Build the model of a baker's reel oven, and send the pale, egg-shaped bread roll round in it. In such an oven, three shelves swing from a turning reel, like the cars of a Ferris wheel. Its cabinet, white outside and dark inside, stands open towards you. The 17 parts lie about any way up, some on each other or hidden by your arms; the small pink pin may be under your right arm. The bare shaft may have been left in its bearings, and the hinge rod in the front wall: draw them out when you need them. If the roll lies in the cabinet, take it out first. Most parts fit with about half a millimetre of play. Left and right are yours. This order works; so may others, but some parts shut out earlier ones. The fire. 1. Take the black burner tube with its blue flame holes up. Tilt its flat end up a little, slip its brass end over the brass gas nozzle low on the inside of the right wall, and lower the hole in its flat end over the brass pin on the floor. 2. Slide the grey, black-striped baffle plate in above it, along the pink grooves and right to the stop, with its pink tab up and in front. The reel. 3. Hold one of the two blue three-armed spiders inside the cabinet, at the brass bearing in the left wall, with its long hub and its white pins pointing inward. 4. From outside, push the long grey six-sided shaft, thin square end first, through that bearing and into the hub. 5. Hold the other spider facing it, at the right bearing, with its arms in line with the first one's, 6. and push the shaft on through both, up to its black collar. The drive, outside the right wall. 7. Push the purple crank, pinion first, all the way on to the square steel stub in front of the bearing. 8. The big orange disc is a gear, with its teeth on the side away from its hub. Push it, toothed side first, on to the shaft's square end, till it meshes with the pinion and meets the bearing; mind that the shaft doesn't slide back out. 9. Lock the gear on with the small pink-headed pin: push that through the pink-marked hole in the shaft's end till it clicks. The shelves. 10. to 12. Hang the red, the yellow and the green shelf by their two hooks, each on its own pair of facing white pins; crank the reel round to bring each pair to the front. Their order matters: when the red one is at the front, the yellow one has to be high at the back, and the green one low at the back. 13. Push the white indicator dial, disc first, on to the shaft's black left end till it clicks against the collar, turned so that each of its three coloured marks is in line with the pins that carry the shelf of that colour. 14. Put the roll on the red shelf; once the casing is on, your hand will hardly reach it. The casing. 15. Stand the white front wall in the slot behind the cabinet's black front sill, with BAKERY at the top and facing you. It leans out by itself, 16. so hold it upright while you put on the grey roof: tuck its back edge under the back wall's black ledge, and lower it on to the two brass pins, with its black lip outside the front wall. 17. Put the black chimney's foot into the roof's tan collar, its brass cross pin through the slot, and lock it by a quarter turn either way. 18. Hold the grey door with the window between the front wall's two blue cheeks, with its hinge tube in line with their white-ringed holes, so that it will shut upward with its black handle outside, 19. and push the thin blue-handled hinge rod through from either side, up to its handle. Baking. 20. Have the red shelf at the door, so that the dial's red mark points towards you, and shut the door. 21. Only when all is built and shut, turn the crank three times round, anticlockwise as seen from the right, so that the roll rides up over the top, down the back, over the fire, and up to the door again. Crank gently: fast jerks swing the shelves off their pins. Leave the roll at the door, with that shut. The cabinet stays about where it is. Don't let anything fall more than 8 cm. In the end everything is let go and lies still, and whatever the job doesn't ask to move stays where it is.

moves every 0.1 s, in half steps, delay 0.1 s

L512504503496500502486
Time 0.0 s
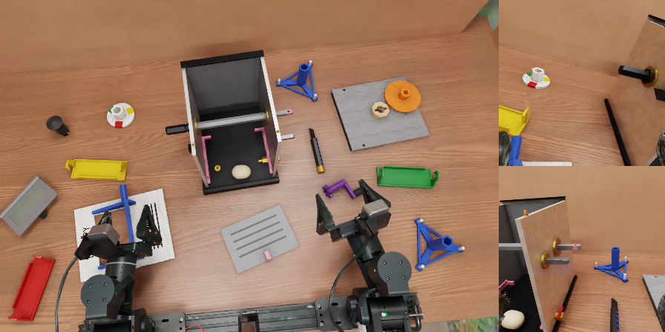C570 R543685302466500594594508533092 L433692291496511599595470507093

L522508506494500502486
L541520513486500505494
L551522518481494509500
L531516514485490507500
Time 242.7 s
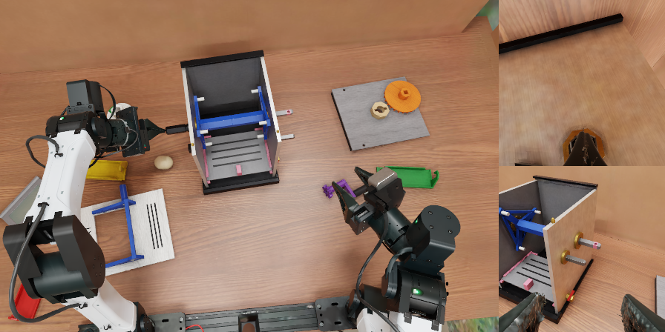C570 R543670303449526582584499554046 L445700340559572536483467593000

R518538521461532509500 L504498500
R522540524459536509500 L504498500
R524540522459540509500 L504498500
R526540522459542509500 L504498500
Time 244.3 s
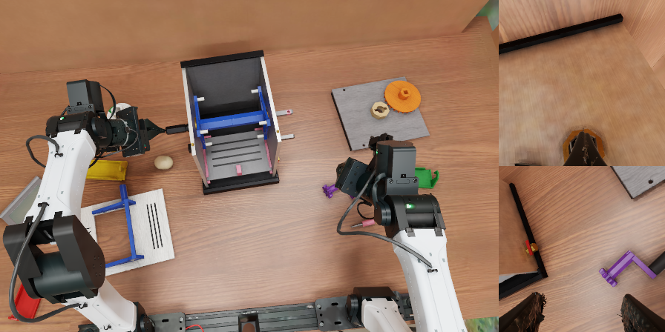C570 R551694313484585551590534472046 L445700340559572536483467593000

R517536511463536507500 L504498500
R517536511461536507500
R517536511461536507500 L504498500
R519536513462536505500 L504498500
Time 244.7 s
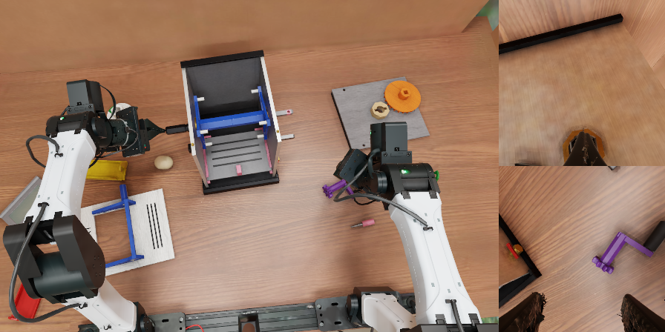C570 R553700314486593534582530451046 L445700340559572536483467593000

R519536511462536505500 L504498500
R519536511461534507500 L504498500
R517538511459534507500 L504498500
R513538511459534507500 L504498500
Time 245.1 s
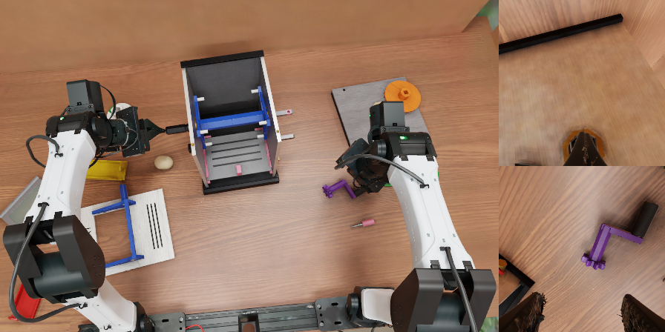C570 R556705317487598515570520432046 L445700340559572536483467593000

R511538509461534509500 L504498500
R508544507463532509500 L504498500
R504546504467526508500 L504498500
R500538500477518506500 L504498500
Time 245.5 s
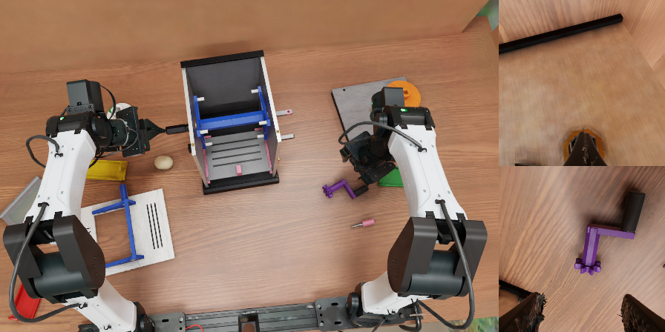C570 R558710319484599498557508418046 L445700340559572536483467593000

R498532496484512503500
R498528494488508501500 L504498500
R496530494490506501500 L504498500
R496532494490504501500
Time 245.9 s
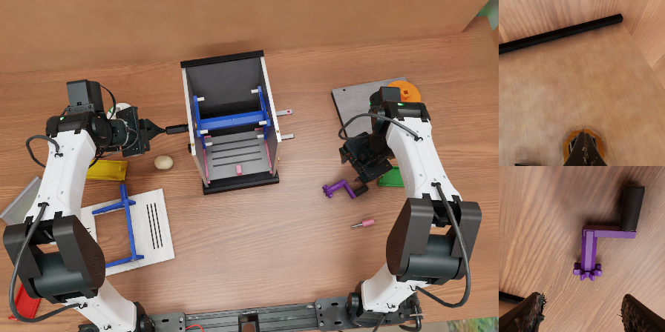C570 R558714319481598492551503414046 L445700340559572536483467593000

R497530492490504501500 L504498500
R497532488490502501500 L504498500
R495534486490502501500 L504498500
R495536482490500499500 L504498500
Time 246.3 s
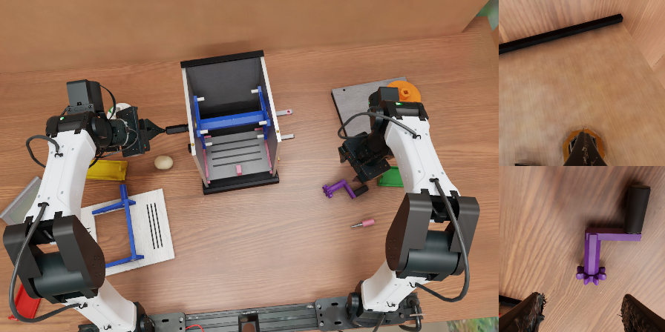C570 R557716320480598493549503413046 L445700340559572536483467593000

R496536478488500499500 L504498500
R498532476488500499500 L504498500
R498528478488500499500 L504498500
R498526478488498499500 L504498500
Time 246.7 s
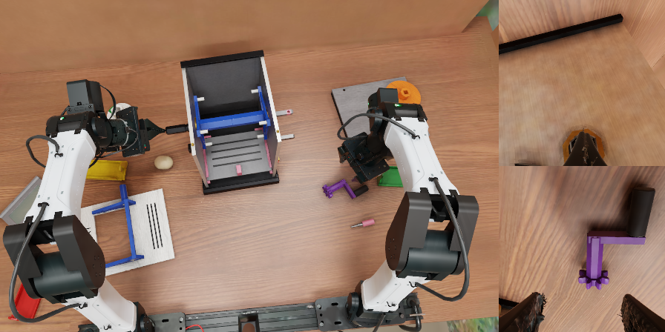C570 R557717321480598493549504413046 L445700340559572536483467593000

R497526480488498499500 L504498500
R499526480488498499500 L504498500
R499524480488498499500 L504498500
R499522480490498499500 L504498500
R497522480490498499500 L504498500
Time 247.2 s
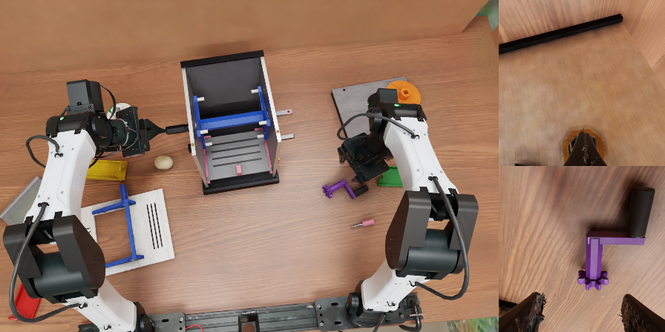C570 R557718320480598492549503413046 L445700340559572536483467593000

R497522480490498499500 L504498500
R497522480490498499500
R499522480490498499500 L504498500
R499522480490498499500 L504498500
R499522480490498499500 L504498500
R497522480490498499500 L504498500
R497522480490498499500 L504498500
R499520484492498499500 L504498500
R499518484492498499500 L504498500
R499518484492498499500 L504498500
R499518486492498499500 L504498500
R499518486492498499500 L504498500
R499518486492498499500 L504498500
R499516486492498499500 L504498500
R499516486492498499500 L504498500
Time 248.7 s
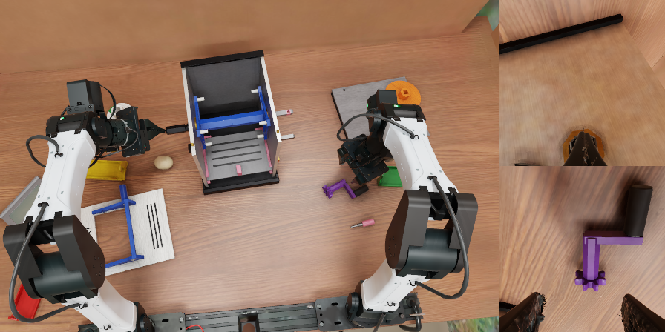C570 R557719320480598491549502413046 L445700340559572536483467593000

R499514488494498500500 L504498500
R499510488 L504498500
R499510488 L504498500
R499510490 L504498500
R499510490 L504498500
R499518486494498500500 L504498500
R497526482492498499500 L504498500
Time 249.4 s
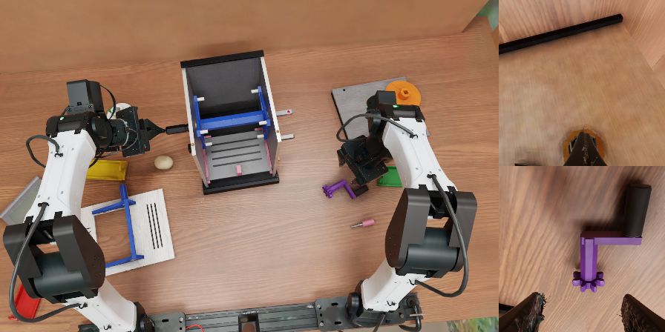C570 R557719319480597490549501413046 L445700340559572536483467593000

R495540480492498499500 L504498500
R491550479492498499500 L504498500
R489558479492498499500 L504498500
R485560479494496502500 L504498500
